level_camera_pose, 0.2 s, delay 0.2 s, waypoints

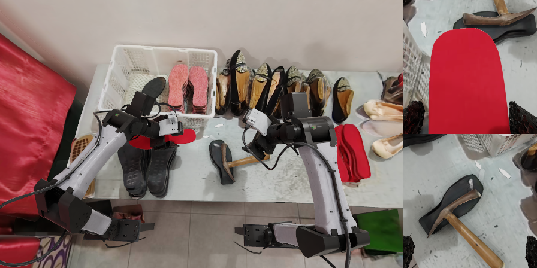R 175 654 261, -45 86 25, 49 0 87, 94. L -86 728 291, 65 76 6, 7 2 -100, 69. Camera 916, 1 92 38, 100 -1 0
R544664315455586525549500587094 L479682323565576506507502400069

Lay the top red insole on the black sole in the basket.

R544663315455586525548500588094 L468672330564576515525498403065
